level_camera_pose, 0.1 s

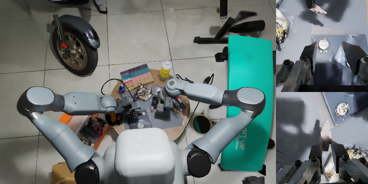R 96 1191 342, -33 94 -5, -94 -32 9, 15. L 11 1164 289, 60 80 7, 25 -11 -96, 40. Camera 1258, 0 94 34, 100 0 0
R524798336467594495406468509015 L503791322560580507525489404040

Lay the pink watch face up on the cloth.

R522794334458591503409458497009 L501788324567574505523486404034
